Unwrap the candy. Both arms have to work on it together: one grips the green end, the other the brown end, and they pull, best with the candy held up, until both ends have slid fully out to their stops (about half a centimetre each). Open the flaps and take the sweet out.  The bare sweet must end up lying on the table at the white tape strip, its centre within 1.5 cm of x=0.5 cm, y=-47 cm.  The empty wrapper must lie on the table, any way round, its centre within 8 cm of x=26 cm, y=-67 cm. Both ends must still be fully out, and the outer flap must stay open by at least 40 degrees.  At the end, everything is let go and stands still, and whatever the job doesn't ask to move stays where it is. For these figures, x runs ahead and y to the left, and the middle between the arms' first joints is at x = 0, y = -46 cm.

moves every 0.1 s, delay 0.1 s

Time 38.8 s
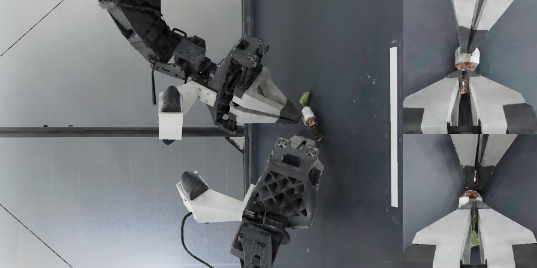C670 R386555245542579456425503434000 L390558240453551572572476565004

R501505503
R500504503
R501504504
R501504504
R501504504
R501504504
R501504504
R501504504
R501503504
R501503504
R501503503
R501503503
R501502503
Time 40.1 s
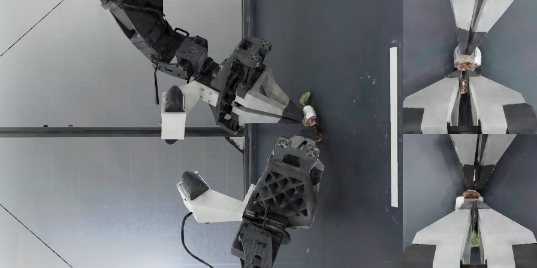C670 R386556245542579455424503435000 L391558240453551572572476565003

R500502502
R500502502
R500502502
R500502502
R500502502
R500502502
R500502501
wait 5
R500500500
hold
hold
hold
R501501501500500500520
R501501501500500500520
R501501501500500500514
R500501500
R500502500
R500503500
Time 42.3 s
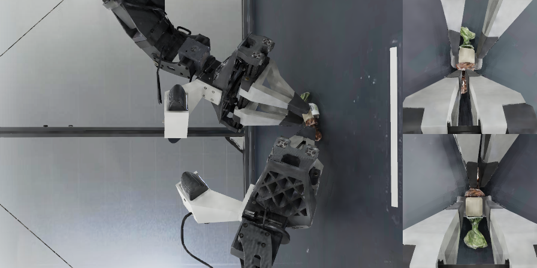C670 R387557246542579456424504435019 L390557240453551572572475565003

R500502499
R500503500
hold
hold
hold
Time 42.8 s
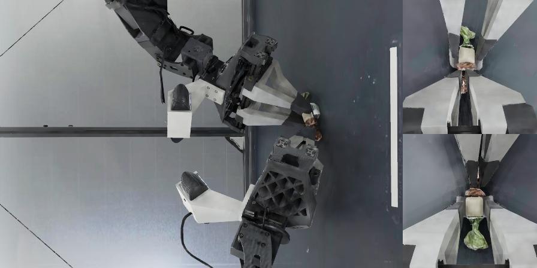C670 R387558246542579456424504435019 L390557240453551572572475565003

hold
R500500500500500500495 L500500500500500500507
R500500500500500500495
R500500500500500500494
R500499500500500500494
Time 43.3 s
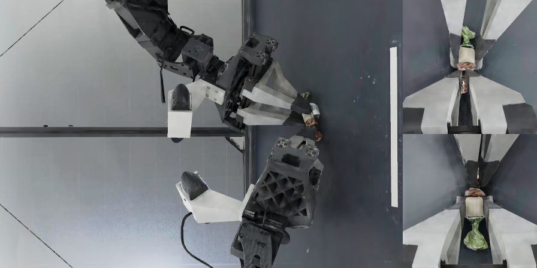C670 R387558246542579456424504435017 L390557240453551572572475565003

R500499500500500500495 L500500499502501494500
R500499500500500500495 L500498500504502489500
R500498500500500500507 L499498499505502487500
L500497499505503487500
L500497499504503492500
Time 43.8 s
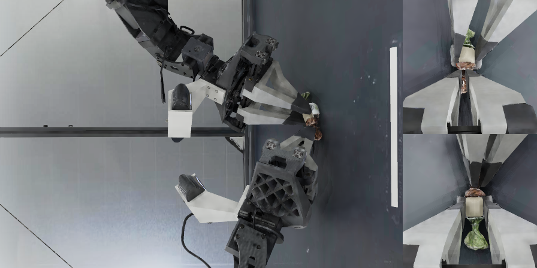C670 R387558246542579456424504435016 L391557240462554575567460562003

L500497499502502498500
L500497499
L499496499
L499496499
L499496499
L499496499
L499496499
L499496500
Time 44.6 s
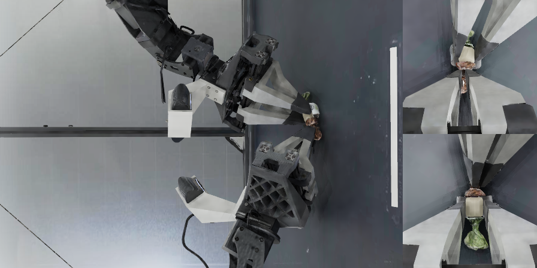C670 R387558246542579456424504435016 L391557240465554577567457561003

L500497500
L499497500
L499496501
L499497501
L499498500
L499497500
L499498500
L499497501
L499497501
L500497501
L500498501
L499497501
L499497501
L499498500
L500498501
L499497501
R500498498 L499498500
R500497498 L499498500
R500492498 L499497501
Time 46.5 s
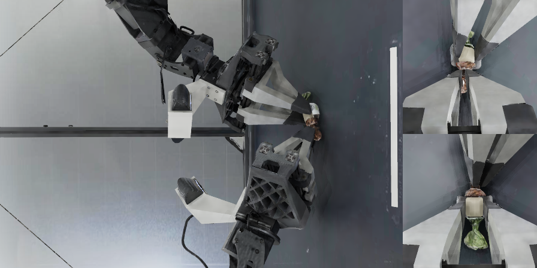C670 R387558246542579456424505435016 L391557240465553577567457560003

R499488497 L499498500
R498482497 L498499500
R498477495
R498481495 L499502499
R498487494497500501500 L499501499
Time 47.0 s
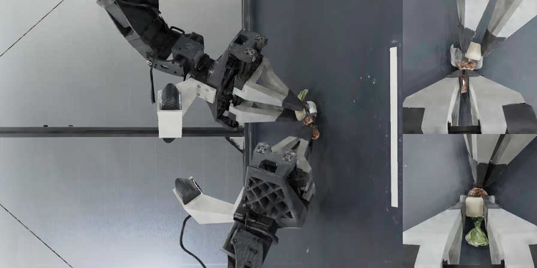C670 R388553247543580458425506434015 L391556240465553577568457560003

R497491493497501501500 L498501499
R500500500500500500500
L498501499
hold
R499498498
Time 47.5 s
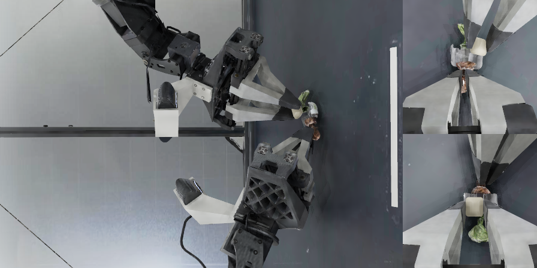C670 R388553247543580459425506434015 L391557240465553577567457560003

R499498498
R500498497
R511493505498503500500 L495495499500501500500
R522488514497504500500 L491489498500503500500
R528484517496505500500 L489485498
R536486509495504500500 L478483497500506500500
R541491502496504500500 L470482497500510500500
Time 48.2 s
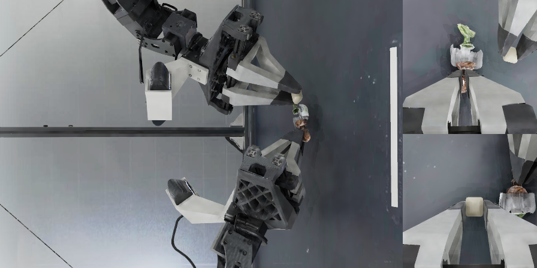C670 R396550253541579454421505438015 L388554239469554578570457557003

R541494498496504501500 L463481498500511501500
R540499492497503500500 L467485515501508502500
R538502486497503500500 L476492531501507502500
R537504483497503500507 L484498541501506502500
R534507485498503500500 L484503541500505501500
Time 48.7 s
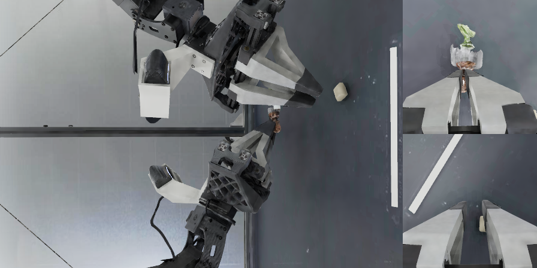C670 R413549250537577449419501442012 L375550245478553582575456549003

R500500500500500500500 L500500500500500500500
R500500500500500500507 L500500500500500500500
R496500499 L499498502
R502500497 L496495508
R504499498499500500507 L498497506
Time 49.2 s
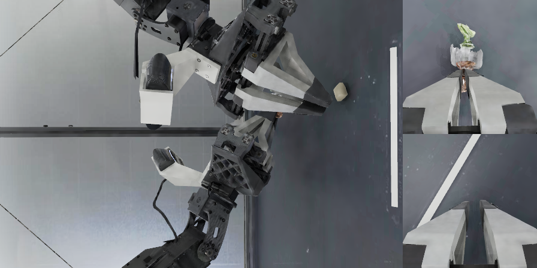C670 R415549249537577448418500442009 L375550247479554582577457548003

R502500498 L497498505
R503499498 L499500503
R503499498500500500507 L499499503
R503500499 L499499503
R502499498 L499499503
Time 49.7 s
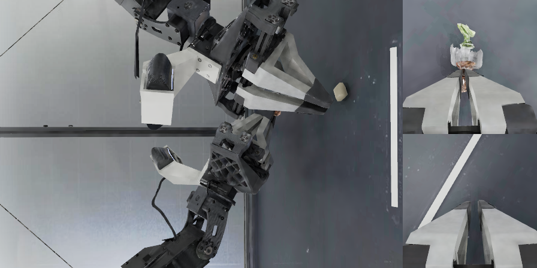C670 R415549249537577448418501443005 L374550247479554582576457548003

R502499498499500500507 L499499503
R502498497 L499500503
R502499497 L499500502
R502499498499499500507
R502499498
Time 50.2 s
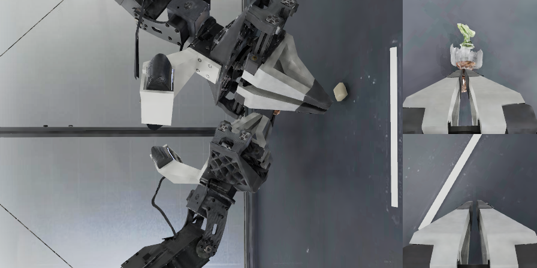C670 R415549249537577448418501443001 L374550248479553582576457548003

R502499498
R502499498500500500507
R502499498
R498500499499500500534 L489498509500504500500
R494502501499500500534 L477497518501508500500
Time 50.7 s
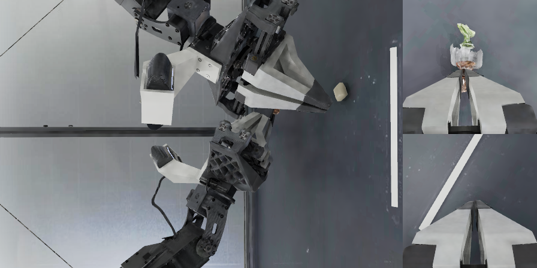C670 R415549249537577448418501442006 L374550249480553582577456547003

R492503502500501500522 L468496520501509501500
R489504503 L467497523501509502500
R488505504 L472498529501510502500
R488506505 L477498531501510502500
R488507505 L481501533501509502500
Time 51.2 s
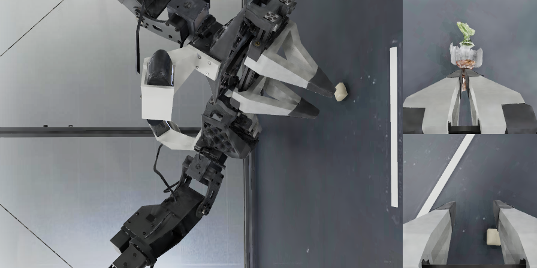C670 R413549250537577448418500442033 L362550260491552585581454537003

R488507505 L482500534501507502500
R490507505 L484500533501506502500
R492508504 L489498523501504502500
R494508504 L491496519501503502500
R494508503501502498500 L492496519501503502500
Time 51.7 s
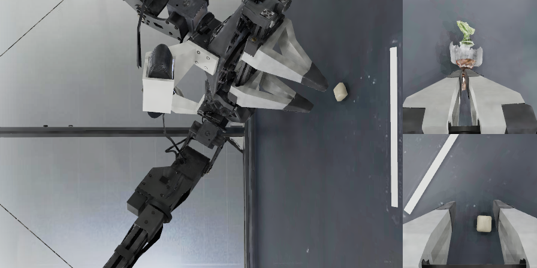C670 R409550251536577447418499442033 L356552273499551586584454529003

R494508503 L493496519501503501500
R494508503 L495495517502503501500
R496508503 L497494515502503502500
R496508503 L497493513502502502500
R497508503 L498493512
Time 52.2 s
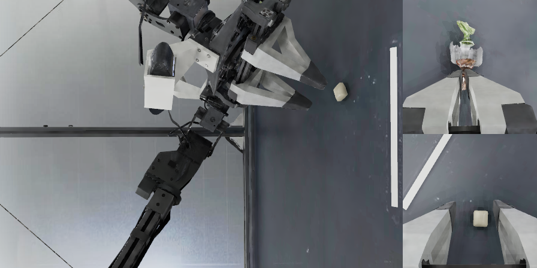C670 R407550252537576446418499443033 L353554279502551586585454525003

R496508503 L499492512501502501500
R496508503 L500493512
R496508503 L499492511
R497507502 L500491508
R498506501 L500491506
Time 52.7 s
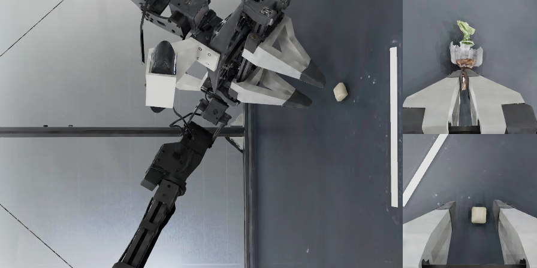C670 R406550252537576446418500443033 L352554281503551586585454524003

R499507502 L501490505
R499507502 L501491504
R499507502 L502490504
R499507501 L501490504
R499507501 L501490504
R498504501 L501490504
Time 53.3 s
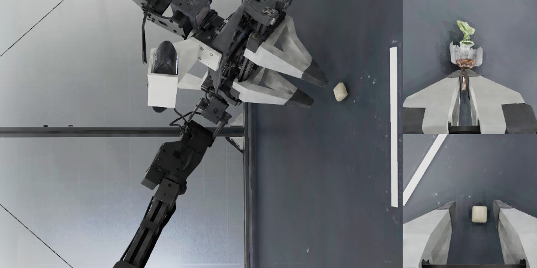C670 R406551253537576447418500443033 L352555282504552586585454524003

R498504501 L501490504
R498504501 L501490504
R499504501 L501490504
R499504501 L501491504
R499504501 L499492502
R499504500 L498493501
R499504501 L498493501
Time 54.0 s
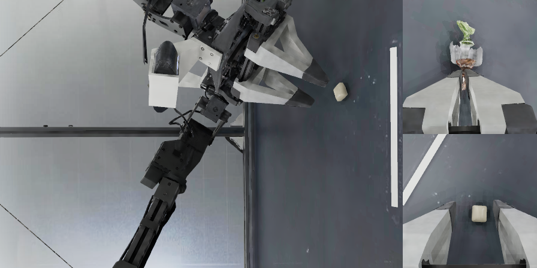C670 R406551253537576447418500443033 L352554283504551586586454524003

R499504501 L498493501
R499504500 L498493501
R499503501 L498493501
R498503500 L498493501
R499503500 L498494500
R499504501 L498494500
R499503501 L498494500
R499504500 L498494500
R499504501 L499494501
R499503500 L499494501
R498507501 L498495500
R498509501 L499498500
R498509501 L499498501
R498510501 L498500500
R497512501 L499502500
R497511501 L499503499
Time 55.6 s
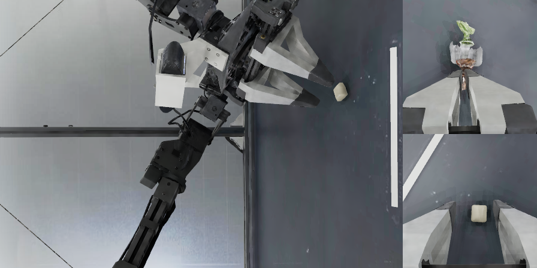C670 R406554253537576447418500443033 L352553283503550586586454523003

R497511501 L499505499
R497510501 L499507499
R497510501 L499507499
R497511502 L499509499
R497511501 L499511499
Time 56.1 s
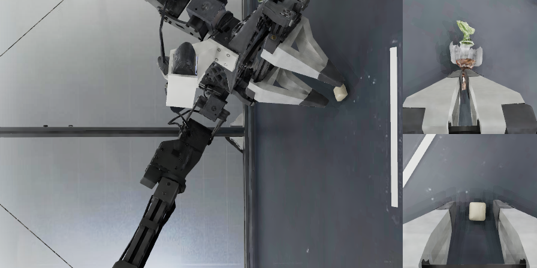C670 R405557253537576447418500443033 L352553283503550587586454523003

R497509501 L501512499
R498507501 L500511498
R498505501 L500511498
R499505502 L500511498
R498504501 L500511498
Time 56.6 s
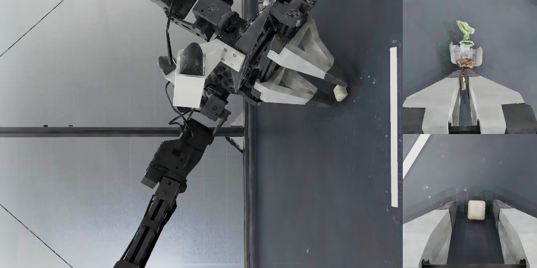C670 R405558253537576447418500443033 L352553283503549587586455523002

R498504501 L500510498
R499504501 L500510498
R498504501 L500510498
R498504501 L500510498
R498503501 L500509498
L500508498
L500504498
L500504498
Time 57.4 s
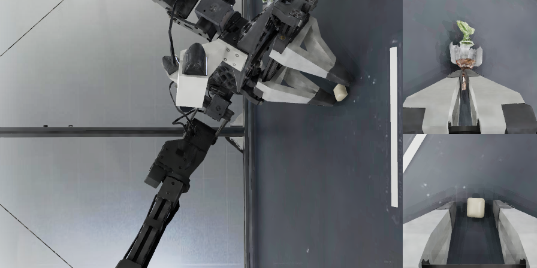C670 R405559253537576447418501443033 L352555283503550587586454523002

L500504499
L501504499
L500504498
L501504499
L501504499
L500503499
L500504498
L501504499
L501504499
L500504498
L500504498
L500500500
L500500500
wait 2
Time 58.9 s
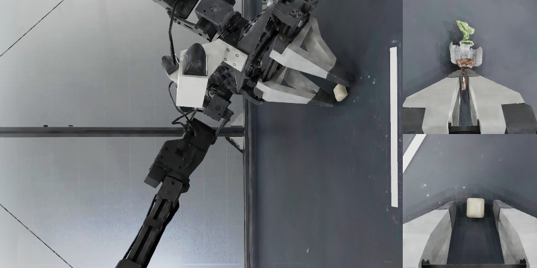C670 R405559253537576447417501444033 L352555283503550586586455523002

hold
R500501500500500500495 L500502500
R500501500500500500495 L501504501
R500500500500500500494 L500506500
R500500500500500500494 L501507500
R500500500500500500494 L501507499
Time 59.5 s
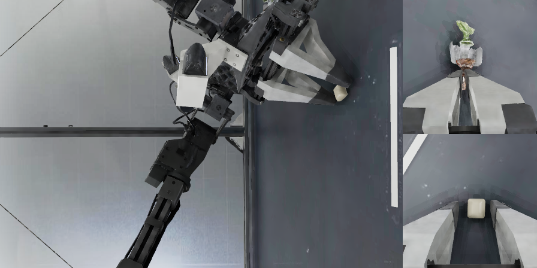C670 R405559253537576447418501443026 L352556283503550586586454523002

R500500500500500500494 L500506500
R499500500500500500494 L501506499
R499500500500500500494 L501506499
R499500500500500501494 L500504500
R498500500500500501494 L502504500
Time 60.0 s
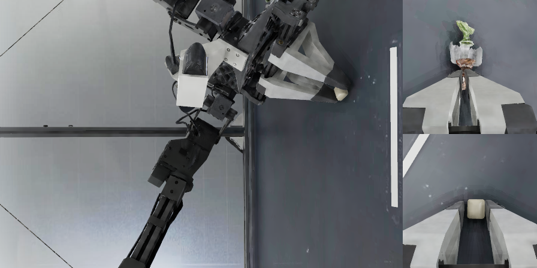C670 R405559253538576447418502443017 L352557283503550587586454523002

R499500500500501501494 L500503499
R499500500500501501494 L501502500
R499500499500500501495 L500502500
R500499500500500500495 L500502500
R500500500500500500507 L501503499
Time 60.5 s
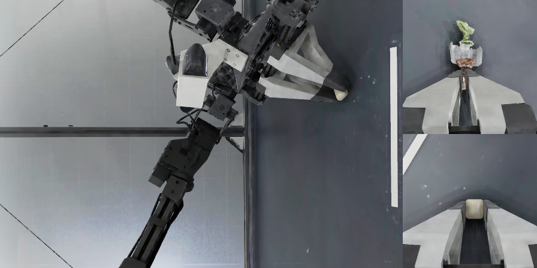C670 R405559253537576447417501444015 L352557283503550587586454523002

L500503499
L501503499
L501503499
L500503499
L501503499
L501503500
L501503499
L501504499
L500503499
L501503499
L501503499
L501503499
L500503499
L500503499
L500503499
L501503499
L501503499
L501503499
R502491499 L501504499
R505482498501500501500 L501504499
R519481492 L501505499
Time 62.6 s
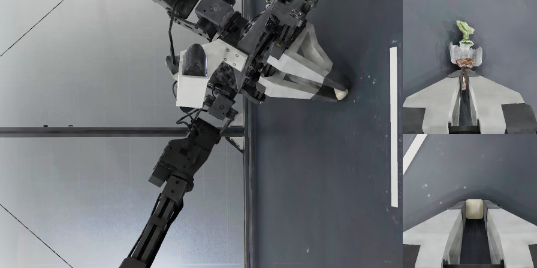C670 R405559253537577448417502444015 L352557283503550587586455523002

R532481485 L501504499
R529484485497498501500 L501504499
R529487485496498500500 L501504499
R525487483496500500500 L502504500
R526488483497501500500 L501504499
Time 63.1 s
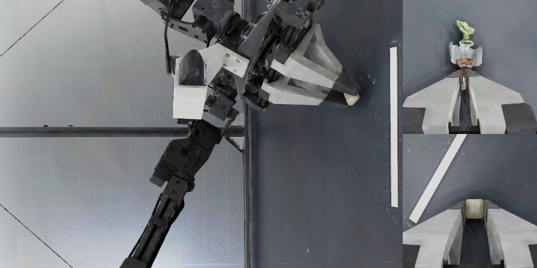C670 R415557251536578450417502444015 L352557283503550587586455523002

R522488485497500500500 L501503499
R517491486497500500500 L501503499
R514494487497500500500 L501504499
R514496488 L502504500
R513497490 L501504499
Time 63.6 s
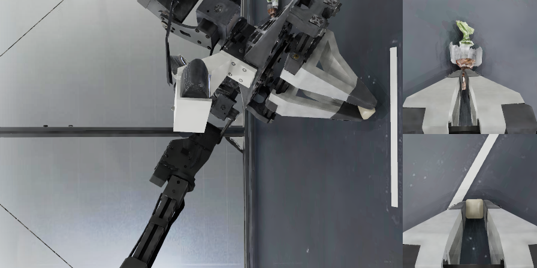C670 R422557248536578449417502444015 L352557283503550587586455523002

R510496491 L501504499
R508498492 L501504499
R507500492 L501504499
R507501492 L501504499
R508500492 L501504499
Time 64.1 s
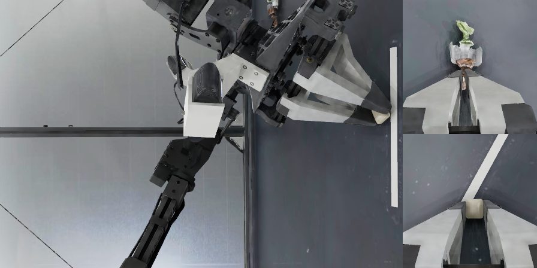C670 R423559247536578449417501444015 L352557283503550587586455523002

R507499494 L501504499
R506499496 L501504499
R506499496 L501504499
R506499497 L501504499
R506499497 L501503499
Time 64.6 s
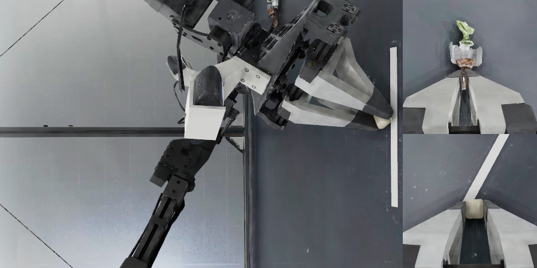C670 R424559246536577448417501445015 L352557283503550587586455523002

R506499497 L501504499
R506499497 L501504499
R506499497 L501504499
R506499497 L501504499
R507497497 L501504499500500500517
R507496497 L501503499500500500517
R508496496 L500501499500500500510
R509495496 L500500499
R509495495 L498496495
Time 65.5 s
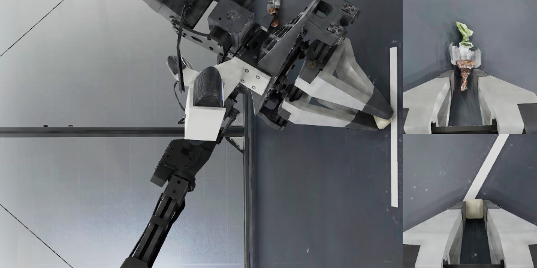C670 R424559246536578448417501445015 L352557284503549587586455523018

R510495495 L497491492
R509495496 L493482483
R509495496 L491475477
R508496497 L487468477
R508495496 L486470485
